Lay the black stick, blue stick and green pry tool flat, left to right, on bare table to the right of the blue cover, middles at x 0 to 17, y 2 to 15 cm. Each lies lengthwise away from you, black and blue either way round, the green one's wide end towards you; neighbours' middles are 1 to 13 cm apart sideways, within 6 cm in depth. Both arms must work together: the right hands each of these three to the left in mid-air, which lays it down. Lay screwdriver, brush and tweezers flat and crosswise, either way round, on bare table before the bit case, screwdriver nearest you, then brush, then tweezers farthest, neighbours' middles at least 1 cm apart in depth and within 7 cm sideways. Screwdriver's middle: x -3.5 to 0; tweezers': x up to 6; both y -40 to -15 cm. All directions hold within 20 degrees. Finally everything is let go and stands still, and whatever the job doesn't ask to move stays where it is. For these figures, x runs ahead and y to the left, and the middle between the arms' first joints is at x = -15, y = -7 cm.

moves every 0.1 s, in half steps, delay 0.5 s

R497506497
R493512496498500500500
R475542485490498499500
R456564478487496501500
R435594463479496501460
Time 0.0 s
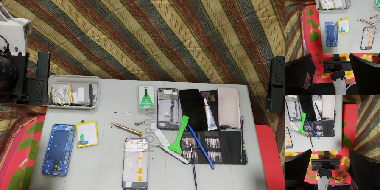C562 R577623310503589546600499496087 L440626312502591542600500495087

R425608454475498500460
R420620449473498499460
R422624451473500499480
R422626451474502497489
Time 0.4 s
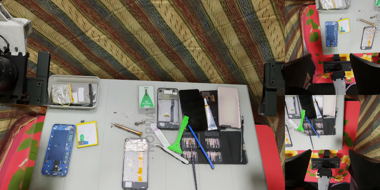C562 R573631308501592539600499499087 L440626312502591542600500495087

R422624451474502497500
R425620454472504497500
R428620457472504497500
R447598466478506498500
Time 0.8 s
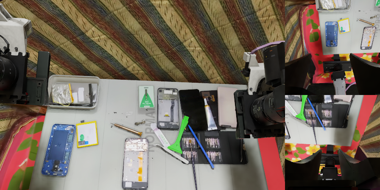C562 R560653300499598521600500506029 L440626312502591542600500495087

R461574474484506500500
R476548488492506500500
R483538494496504501500
R491526496
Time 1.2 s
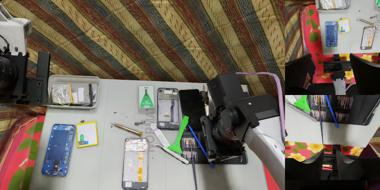C562 R547674292500600505599499510028 L440626312502591542600500495087

R493518496
R493510496
R492506498
R492504498
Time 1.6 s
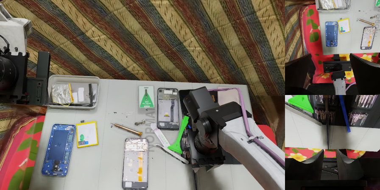C562 R543685289502600499600498509028 L440626312502591542600500495087

R492504498
R492504498
R494504499
R496504499
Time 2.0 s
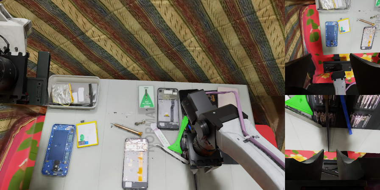C562 R543686289503600498600498508028 L440626312502591542600500495087

hold
hold
hold
hold
R500506498
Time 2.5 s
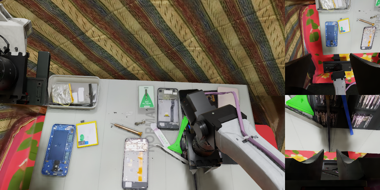C562 R542687288502600498600498508028 L440626312502591542600500495087

R499510498500502500500
R499512496
R499512496
R499514496500504500500
R499512498
R499514498
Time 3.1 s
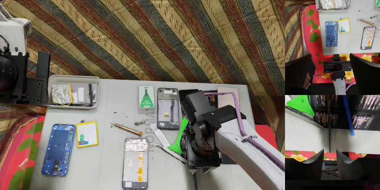C562 R542688288502600498600499508028 L440626312502591542600500495087

R500514500
R500512498
R500512498
R500514500
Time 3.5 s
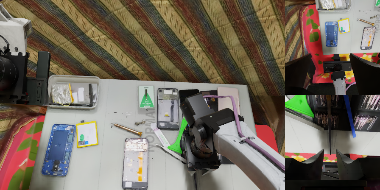C562 R542690288501600498600499506028 L440626312502591542600500495087

R500514500
R502514499
R502514499
R500512498
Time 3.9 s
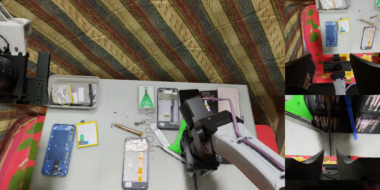C562 R542692288501600498600499506028 L440626312502591542600500495087

R500514498
R500514500
R502512500
R502512499
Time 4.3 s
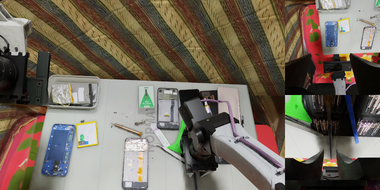C562 R542695288501600498600499506028 L440626312502591542600500495087

R502514500
R502514499
R500500500
hold
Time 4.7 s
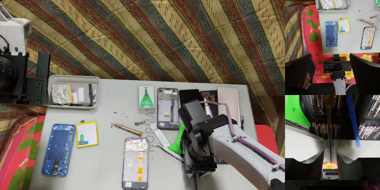C562 R542697288501600498600499506028 L440626312502591541600500495087

R500498502
R500496502
R501494502
R501494502
R501492502
R501490502
R501488504
R500486506
R500486506
R499486510
R499486510
R499486510
R499486512504500501472
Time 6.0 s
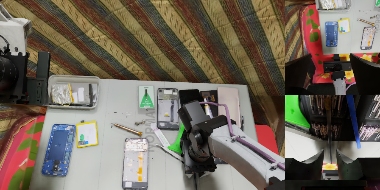C562 R542698287502600498600499506028 L440626312502591541600500495087

R499486512504500501472
R498488514506500501489
R499490512
R500492508
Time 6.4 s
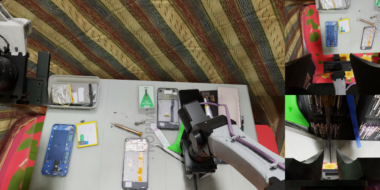C562 R542698287502600497600498506028 L440626312502591541600500495087

R500494506
R498476508
R498460508
R495440511
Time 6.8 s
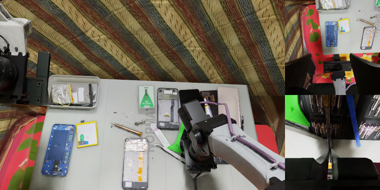C562 R542697287502600497600499506004 L440626312502591541600500495087

R498428510
R500446506503484503496
R501470502504470501496
R508492492502438500496
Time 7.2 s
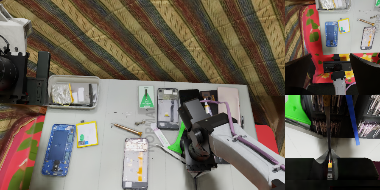C562 R541694288502600497600498506004 L440626312502591541600500495087

R514500485500412498496
R518502480500388498496
R523508473499376496496
R529514468497370495496
